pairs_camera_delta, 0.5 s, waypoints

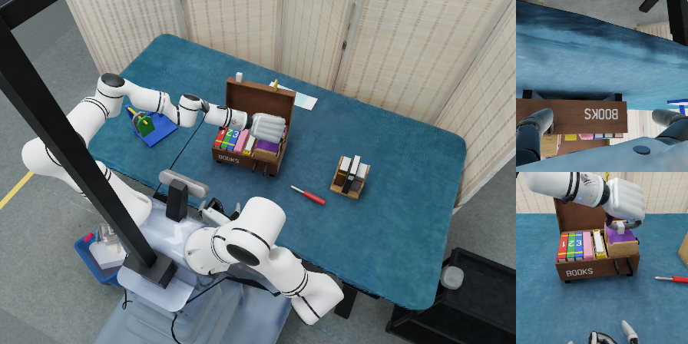R -118 104 1219, 6 -47 88, -100 -7 4, 97, tips -5 68 144, -12 154 151, -15 87 76, -34 78 72, -51 80 66. L 43 -123 1263, 11 20 97, 95 26 -16, 17, tips 1 95 118, 21 115 147, 21 87 84, 37 78 73, 54 80 67. Camera 1155, 1 -53 -85

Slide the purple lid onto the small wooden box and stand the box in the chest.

R: grip=+7 thumb thumb_x=+0 thumb_y=+0 thumb_z=+0 index index_x=+0 index_y=+0 index_z=+0 ring ring_x=+0 ring_y=+0 ring_z=+0 | L: position x=-2 y=+7 z=+11 rotation rx=-0.2 ry=-0.1 rz=+0.0 grip=-17 thumb thumb_x=+0 thumb_y=+0 thumb_z=+1 index index_x=+0 index_y=-1 index_z=+0 ring ring_x=+0 ring_y=+0 ring_z=+0
